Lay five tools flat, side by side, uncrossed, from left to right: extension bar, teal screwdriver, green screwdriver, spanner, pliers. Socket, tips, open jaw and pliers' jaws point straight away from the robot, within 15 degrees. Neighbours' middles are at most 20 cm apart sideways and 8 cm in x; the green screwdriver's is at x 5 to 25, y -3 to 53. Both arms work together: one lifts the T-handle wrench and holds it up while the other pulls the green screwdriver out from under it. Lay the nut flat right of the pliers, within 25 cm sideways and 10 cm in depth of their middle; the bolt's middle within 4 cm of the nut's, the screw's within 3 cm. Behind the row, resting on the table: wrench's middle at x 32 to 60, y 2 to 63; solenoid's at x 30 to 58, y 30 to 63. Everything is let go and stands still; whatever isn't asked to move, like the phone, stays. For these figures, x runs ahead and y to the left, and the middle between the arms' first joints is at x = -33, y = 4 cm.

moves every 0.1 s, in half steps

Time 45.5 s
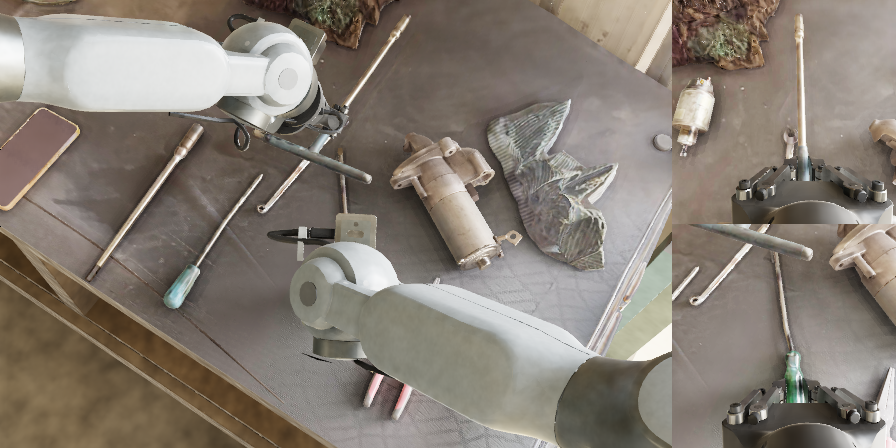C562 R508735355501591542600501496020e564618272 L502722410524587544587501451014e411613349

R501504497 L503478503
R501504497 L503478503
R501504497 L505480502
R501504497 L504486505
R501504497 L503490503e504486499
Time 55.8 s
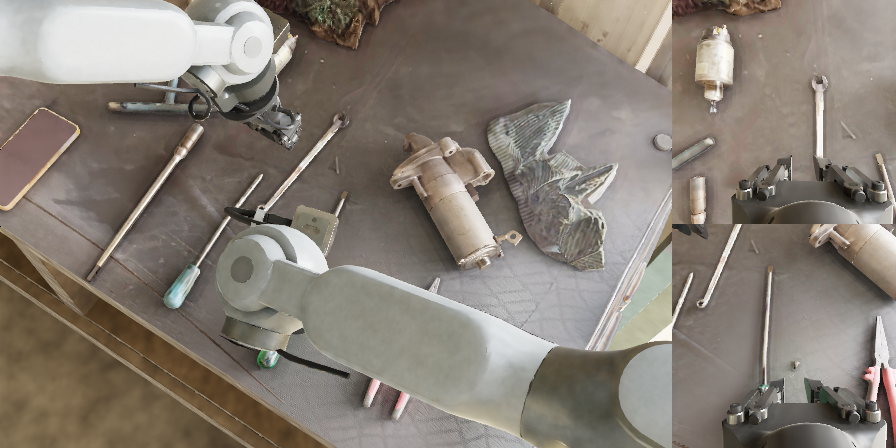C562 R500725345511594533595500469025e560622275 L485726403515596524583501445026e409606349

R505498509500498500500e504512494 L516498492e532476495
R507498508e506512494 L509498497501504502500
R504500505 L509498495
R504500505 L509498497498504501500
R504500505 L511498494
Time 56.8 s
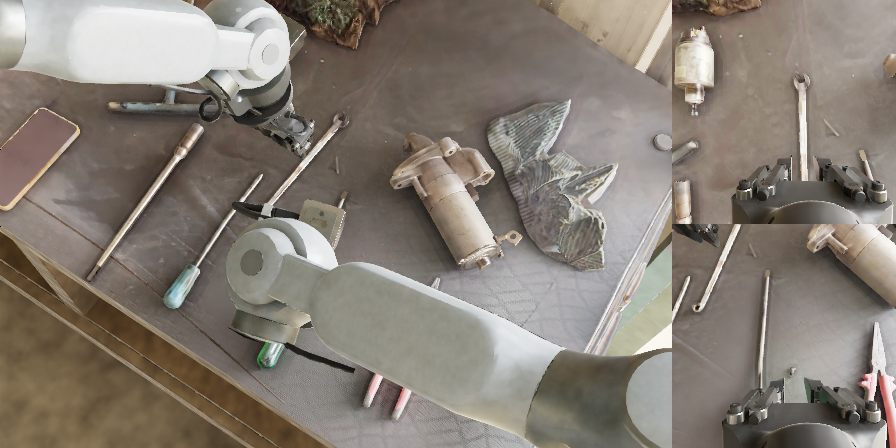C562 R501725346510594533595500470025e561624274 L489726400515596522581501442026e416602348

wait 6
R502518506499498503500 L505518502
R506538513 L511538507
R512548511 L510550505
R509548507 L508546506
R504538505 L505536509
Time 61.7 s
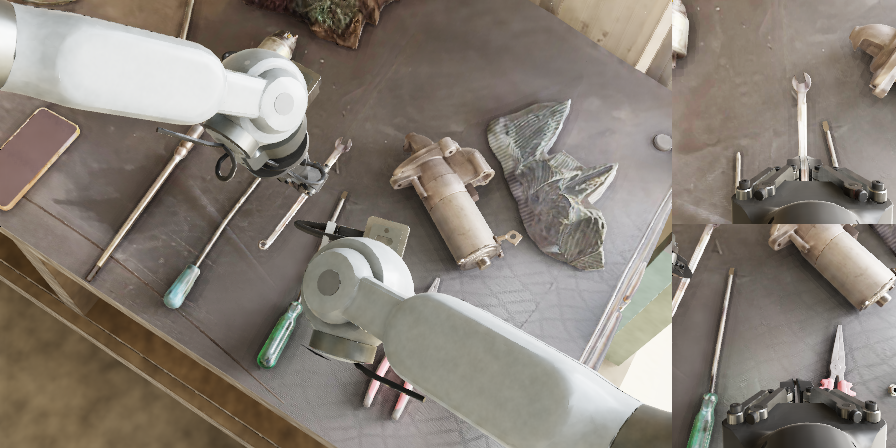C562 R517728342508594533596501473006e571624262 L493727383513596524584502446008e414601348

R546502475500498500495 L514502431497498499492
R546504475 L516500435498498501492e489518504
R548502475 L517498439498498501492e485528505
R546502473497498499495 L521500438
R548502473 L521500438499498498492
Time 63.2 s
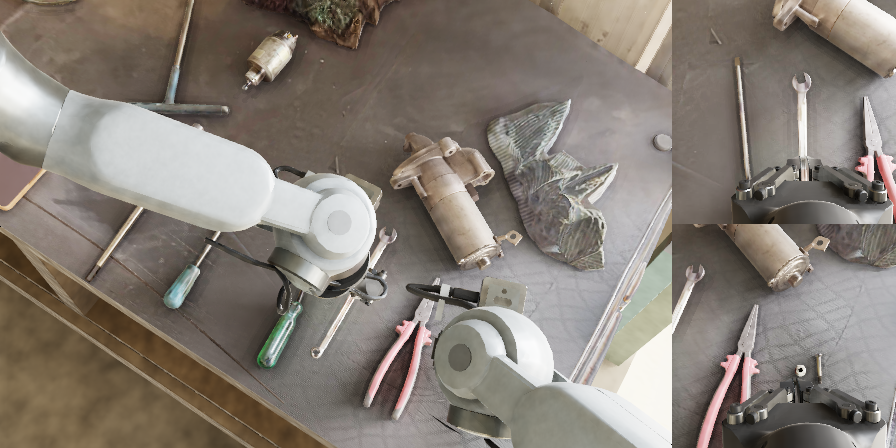C562 R544731328506594534598501478006e583618237 L509731350512596524588501452008e418621348

R513518489 L511514488e496556495
R508518493 L505516490497496499492
R505520496e497494510 L502514499
R502520495e498492511 L499516498
R504514499 L503514497e496534495
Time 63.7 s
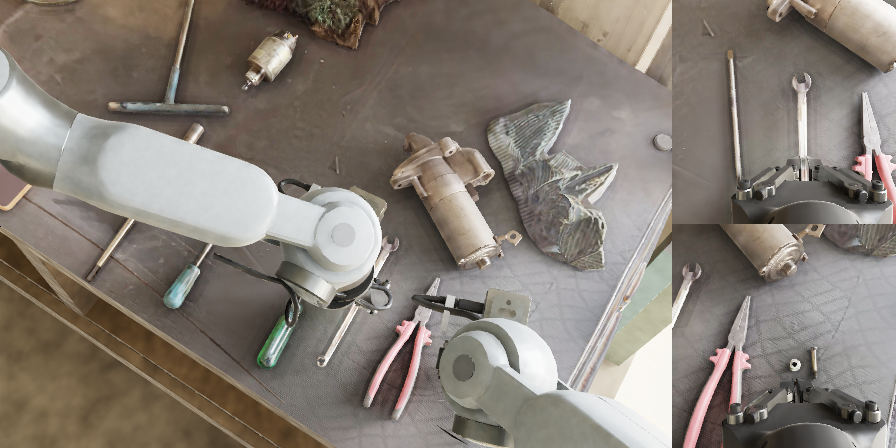C562 R545734327506594533598501478006e583618237 L510734348512596524588501453008e418628348

R503512501 L501516497e494538494
R502514499 L501516496
R501516497 L500512500
R501514497 L502508499
R501510497500500500514 L501506497500500500514
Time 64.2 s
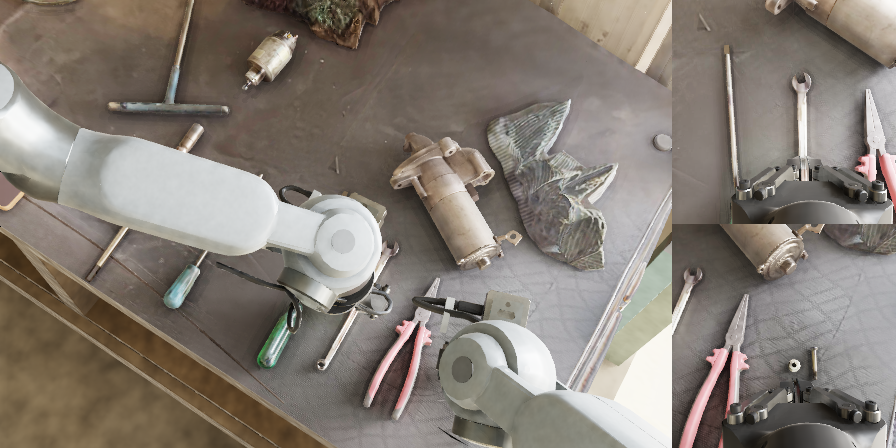C562 R545736327507594533598501478007e583618238 L510737348512596524588501453009e417633347

R501508497500498500514 L501502497500500500514e499514496
R501506497500500500511 L501502497500500500512e497514497
R503506497
R503506497e498494505
R501506497e498494505
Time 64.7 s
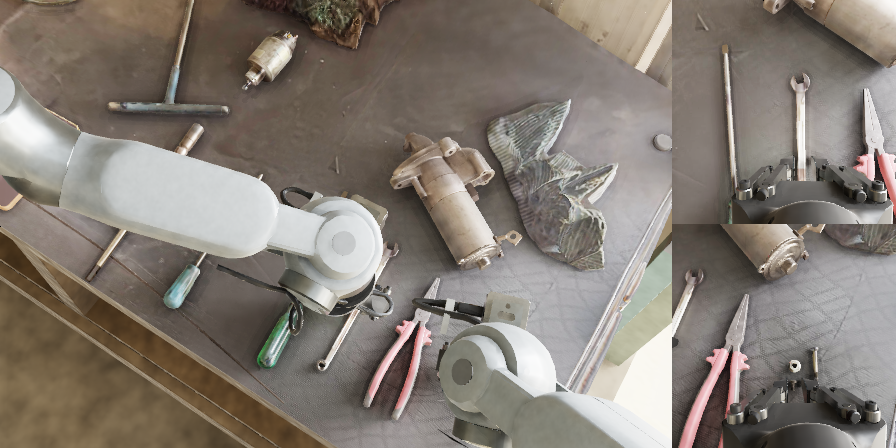C562 R545736327506594534598501478018e583618238 L511737348512596524588501453021e417635347

R501504497
R501504496
R501504496
R501504496
R501504496
R501504496
R501504496
R501504496
R501504496
R498482488 L496478495
R497458480 L494454487
R494426477500498500540 L498420482499500498540
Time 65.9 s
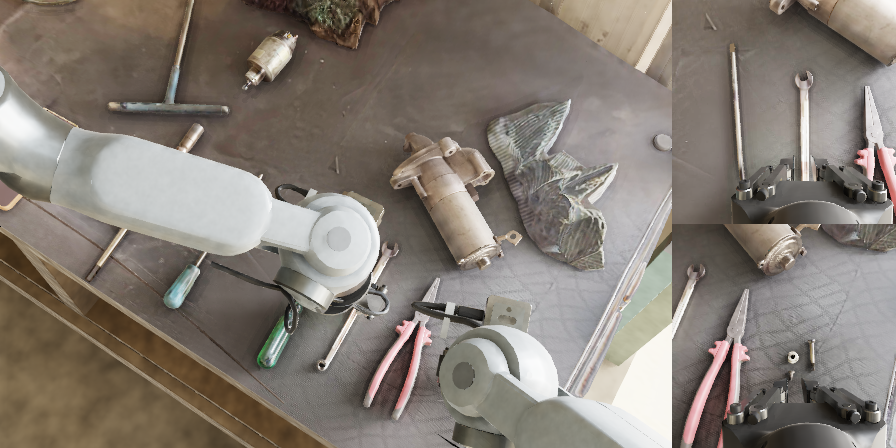C562 R545732323507595532598501478023e584615236 L509732346511597524589502454026e415633347

R494406477502498499540 L499404479501502497540
R493396479504500501540 L497398480501502497540e479468507
R492396477504500501540 L496398476501502497539e481468507
R493406481504500501531e502448457 L497410478499502498528
R495416485504500501518e500450464 L497420480501502497515
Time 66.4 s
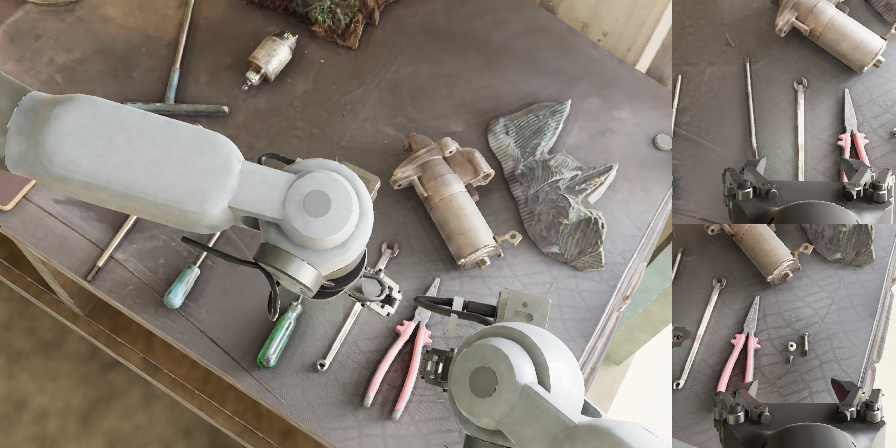C562 R543711316506594532598501478086e586606225 L506710341511597524588501453087e411625349

R500448494502500499505 L499454490
R501478502 L502480495
R501494502 L502496499
L502496499
R501496502 L502496499
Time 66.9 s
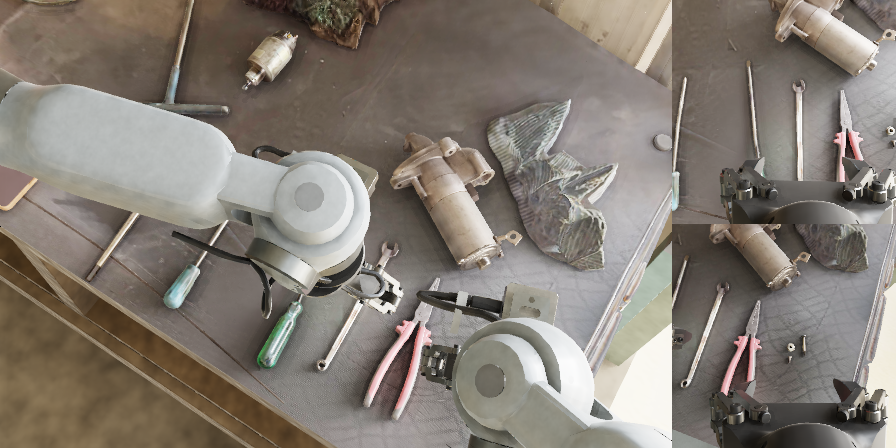C562 R543707316506594533598501478089e585602223 L506706341512596524588501453088e410623349

hold
hold
hold
hold
hold
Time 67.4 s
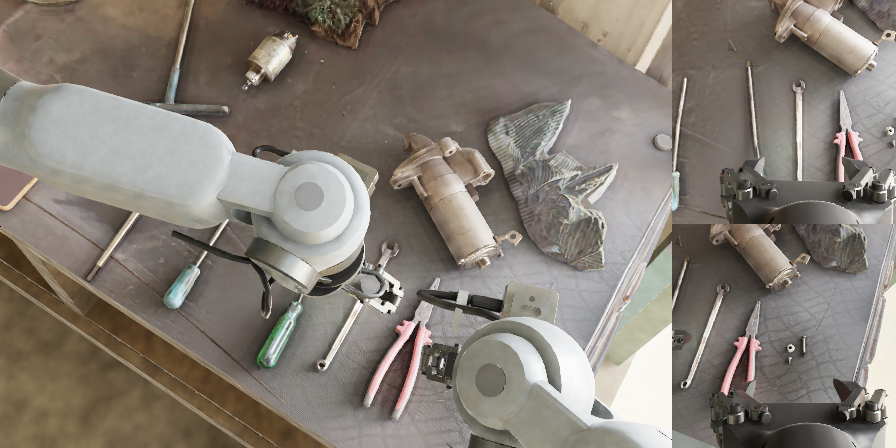C562 R543706316506594533598501478089e585602223 L506706341512596524588501453088e410622349

hold
hold
hold
hold
hold
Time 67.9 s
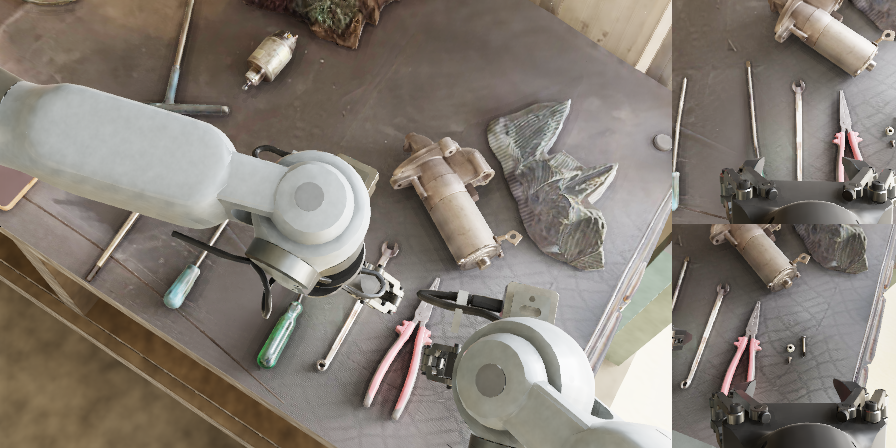C562 R543706316506594533598501478089e585602223 L506706340512596524588501453088e410622349

done
